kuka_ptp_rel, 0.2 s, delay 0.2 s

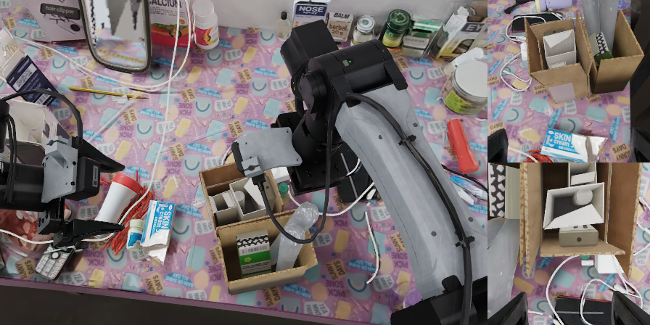R joints 29 114 114 -88 -11 -86, 320 -67 183, -7 19 -98, 91 42 2, 59. L joints 8 72 59 -66 55 79, 240 172 207, 21 -80 -56, -97 -23 -3, 84. Camera 57 -34 811, 39 6 -92, 14 -99 0

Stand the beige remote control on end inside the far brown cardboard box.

R: PTP_REL {A1 -0.03, A2 0.40, A3 0.09, A4 -0.02, A5 0.05, A6 -0.01}
R: GRIP(58.9)
